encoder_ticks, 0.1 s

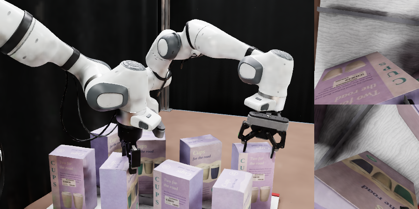R joints 25 -14 31 -141 26 130 -1, 215 -114 222, -14 17 -98, 64 -74 -22, 81. L joints -34 39 -2 -67 -4 101 48, 583 113 226, -15 -2 -99, -98 -15 15, 81. Camera 725 -1132 771, -36 89 -29, 93 38 0
2337,1894,2404,442,2340,3528,2036,81,1666,2492,2029,1283,2000,3193,2595,81

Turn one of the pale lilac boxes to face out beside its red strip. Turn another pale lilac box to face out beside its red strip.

2333,1868,2408,408,2356,3553,2102,81,1667,2476,2038,1267,1994,3192,2560,80
